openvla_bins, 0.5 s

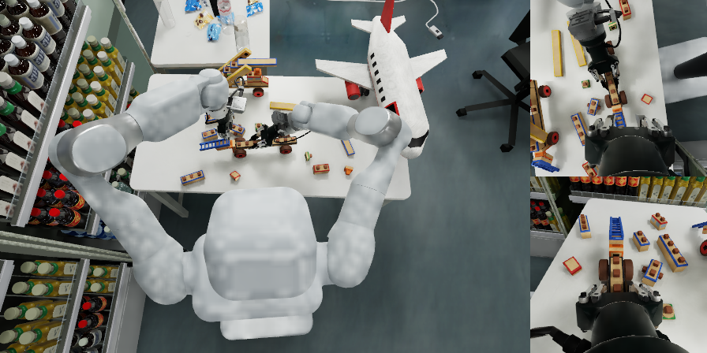R -63 -133 1267, -70 30 65, -10 -94 33, 31. L -128 -154 1089, 5 29 96, -15 95 -28, 41. Camera 1216, -1 -32 -95

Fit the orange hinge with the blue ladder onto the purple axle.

128 129 133 129 130 127 0 128 128 128 128 128 128 117
